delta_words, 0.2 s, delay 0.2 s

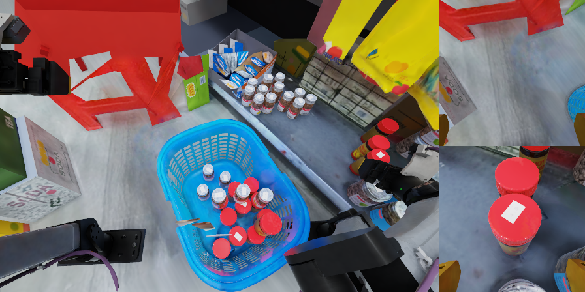R 468 454 186, 28 63 72, 93 0 -37, 80. L -355 259 275, -2 88 47, 100 1 3, 93. Camera 694, 2 87 49, 100 -2 0

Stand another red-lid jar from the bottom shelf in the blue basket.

R right 25 down 13 away 38 cw 2 tipright 2 open 1 L right 0
